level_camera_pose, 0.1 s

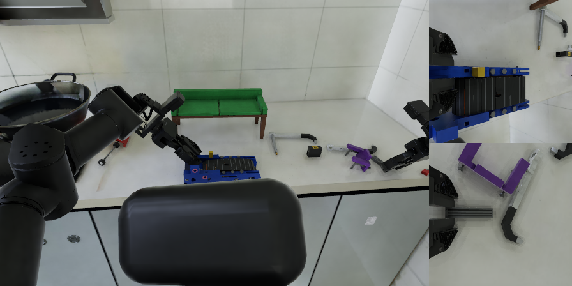R 572 547 681, -14 87 48, 96 0 29, 15. L -54 513 687, 70 71 4, 4 1 -100, 16. Camera 562, 0 55 83, 100 0 0
R643637420486587548596500529015 L486628422570571504504501400016

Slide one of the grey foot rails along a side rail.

R643637420486587548596500529000 L486628422570571503504501400000
